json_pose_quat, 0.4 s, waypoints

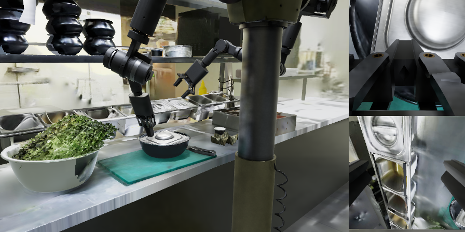R 565 -89 279, 64 27 -72, -75 1 -66, 76. L 428 203 120, 9 -36 -93, -96 -26 0, 0. Camera -590 922 444, 75 -63 -19, -65 -76 0
{"right": {"position": [0.565, -0.089, 0.279], "rotation": [0.341, -0.687, 0.622, -0.157], "gripper": 0.076}, "left": {"position": [0.428, 0.203, 0.120], "rotation": [0.117, 0.780, -0.596, 0.150], "gripper": 0.000}}

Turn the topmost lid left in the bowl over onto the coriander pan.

{"right": {"position": [0.567, -0.091, 0.279], "rotation": [0.340, -0.688, 0.622, -0.157], "gripper": 0.077}, "left": {"position": [0.429, 0.203, 0.115], "rotation": [0.116, 0.781, -0.595, 0.150]}}
